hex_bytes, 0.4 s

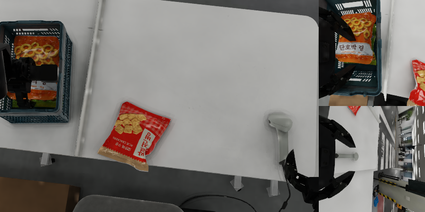R 417 1104 159, 4 53 85, 100 0 -4, 94. L -399 1211 367, -1 100 9, 0 9 -100, 94. Camera 1293, 0 97 25, 100 0 0

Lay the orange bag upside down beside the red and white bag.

80080080080080080000580173F876A2B8077F1000
